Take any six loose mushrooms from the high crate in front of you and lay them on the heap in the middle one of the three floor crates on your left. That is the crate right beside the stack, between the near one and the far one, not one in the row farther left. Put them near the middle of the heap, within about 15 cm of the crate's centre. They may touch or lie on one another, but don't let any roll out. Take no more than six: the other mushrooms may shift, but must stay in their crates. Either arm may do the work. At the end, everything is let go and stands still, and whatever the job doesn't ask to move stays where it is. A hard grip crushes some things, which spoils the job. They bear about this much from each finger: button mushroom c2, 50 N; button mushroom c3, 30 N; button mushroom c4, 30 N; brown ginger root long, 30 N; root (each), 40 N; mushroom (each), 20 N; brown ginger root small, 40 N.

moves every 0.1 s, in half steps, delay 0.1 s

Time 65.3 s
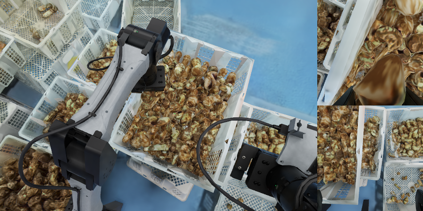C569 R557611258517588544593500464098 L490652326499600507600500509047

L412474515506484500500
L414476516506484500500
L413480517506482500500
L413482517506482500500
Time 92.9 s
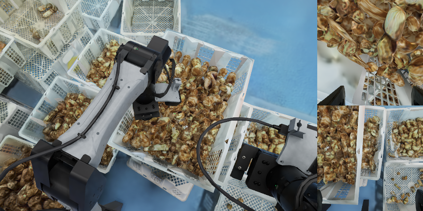C569 R557611258517588544593500464098 L497652302500600500517500401067

L544490482504498499500
L541492483
L534496488
L524500489
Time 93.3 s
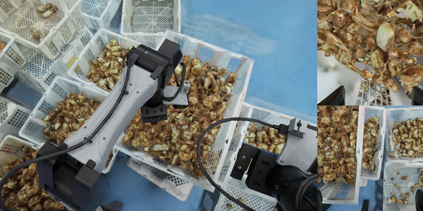C569 R557611258517588544593500464098 L502652300501600501516501401067

L518506491
L518510491
L518516491
L519520489
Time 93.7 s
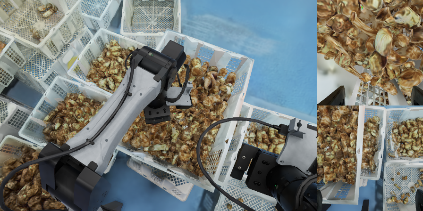C569 R557611258517588544593500464098 L504652300501600502517502401067

L515524484
L508524482495500504500
L507520483495500504500
L505518485495500504500
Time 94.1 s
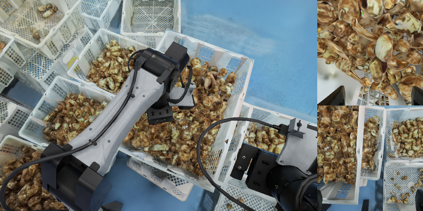C569 R557611258517588544593500464098 L505652300502600503517503402067

L505516485495500504500
L505516485
L505514485
L502512489
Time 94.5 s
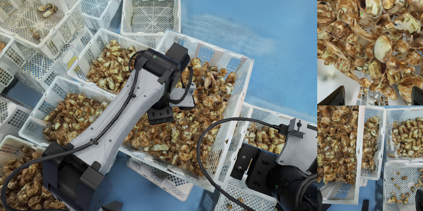C569 R557611258517588544593500464098 L506654299501600502517502401067

L500508494
L499504498
hold
hold
